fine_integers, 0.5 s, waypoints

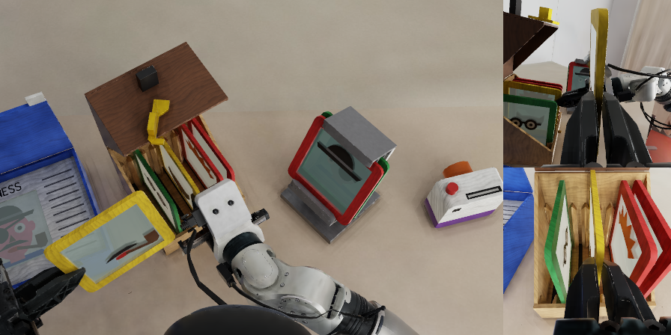R 327 85 110, 73 56 -39, 61 -79 1, 5. L 188 200 207, 60 -78 18, -80 -57 17, 5. Camera -3 -3 859, 45 3 -89, 7 -100 1
32685,8506,10983,-22341,-7671,-14804,489,18848,20014,20662,15133,-5897,16540,490

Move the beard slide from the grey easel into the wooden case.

32587,8412,10299,-22437,-7737,-14703,1989,18842,20018,20645,15128,-5888,16555,0
